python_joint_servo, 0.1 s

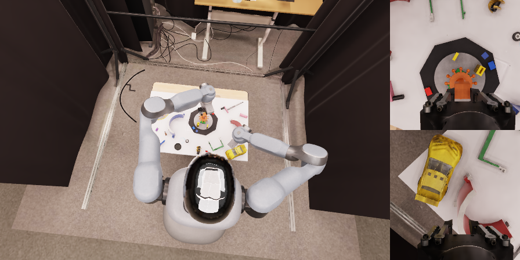R joints 6 38 -73 110 -40 -20 -69, 408 -250 111, 27 -21 -94, 63 78 0, 30. L joints -22 -79 81 -62 3 -14 66, 539 18 130, -1 0 -100, -39 92 0, 28. Camera -1 42 1400, 31 2 -95, 10 -99 1
right.servo_j([0.112, 0.659, -1.277, 1.914, -0.700, -0.344, -1.211])
right.gripper.move(0.030)
left.servo_j([-0.391, -1.372, 1.406, -1.080, 0.056, -0.236, 1.157])
left.gripper.move(0.028)

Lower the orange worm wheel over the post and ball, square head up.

left.servo_j([-0.381, -1.372, 1.408, -1.075, 0.062, -0.236, 1.149])
left.gripper.move(0.015)
